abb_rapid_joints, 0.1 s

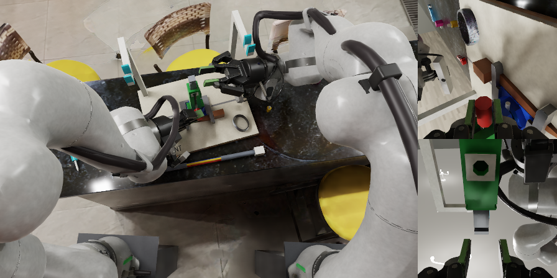R joints 10 44 -4 -106 90 68 33, 491 36 220, -31 91 28, -95 -32 0, 31. L joints -7 11 -10 -154 -139 132 -88, 435 65 77, 53 -70 -48, -15 48 -87, 18. Camera 75 5 917, 32 2 -95, 4 -100 -1
T_ROB_R: MoveAbsJ [10.2,43.5,-3.7,-106.2,89.8,68.1,33.2], vmax, fine, tool0;
T_ROB_R: g_MoveTo 31.1;
T_ROB_L: MoveAbsJ [-7.2,10.9,-9.9,-154.0,-138.7,131.7,-88.1], vmax, fine, tool0;
T_ROB_L: g_MoveTo 17.9;

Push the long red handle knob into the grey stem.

T_ROB_R: MoveAbsJ [8.1,41.3,-6.0,-107.8,86.7,66.7,33.0], vmax, fine, tool0;
T_ROB_R: g_MoveTo 30.5;
T_ROB_L: MoveAbsJ [-7.3,10.7,-10.0,-154.3,-139.0,131.6,-88.0], vmax, fine, tool0;
T_ROB_L: g_MoveTo 31.1;
